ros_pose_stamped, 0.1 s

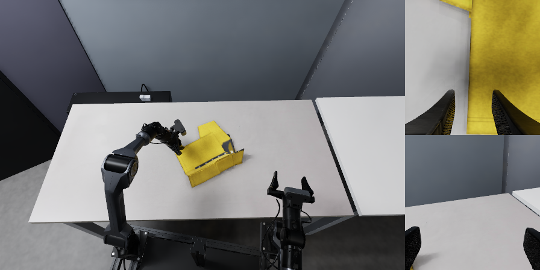R 177 -334 210, 98 -20 -8, -21 -97 -8, 100. L 433 98 45, 20 -44 -88, -89 -45 2, 35. Camera -136 -2 1013, 54 -1 -84, -3 -100 -1
right_pose: {position: {x: 0.1770, y: -0.3342, z: 0.2098}, orientation: {x: 0.728, y: -0.106, z: 0.676, w: 0.041}}
right_gripper: {position: 0.0998}
left_pose: {position: {x: 0.4325, y: 0.0978, z: 0.0449}, orientation: {x: 0.827, y: -0.505, z: 0.206, w: 0.140}}
left_gripper: {position: 0.0347}

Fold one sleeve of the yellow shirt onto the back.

left_pose: {position: {x: 0.4327, y: 0.0957, z: 0.0393}, orientation: {x: 0.823, y: -0.511, z: 0.207, w: 0.139}}
left_gripper: {position: 0.0342}
